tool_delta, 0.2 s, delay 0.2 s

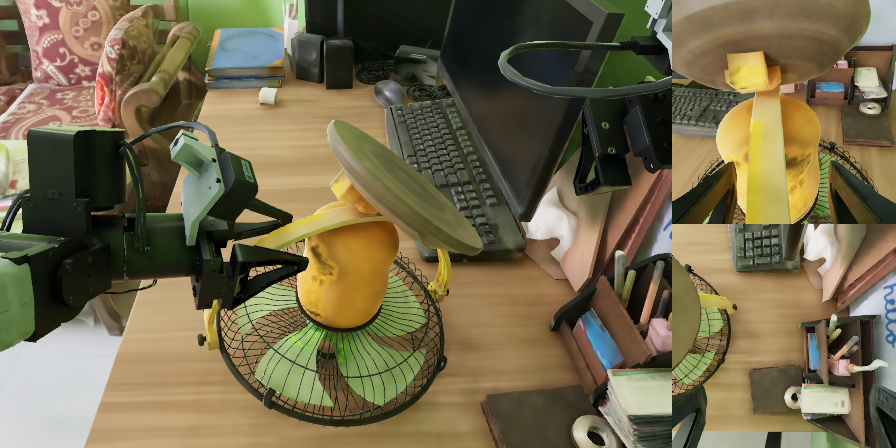R 253 255 336, -3 89 45, 100 2 3, 98. L -53 335 349, 91 27 33, 31 10 -94, 56. Camera 560, -1 67 74, 100 1 0

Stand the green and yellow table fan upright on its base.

L489491508506498496444
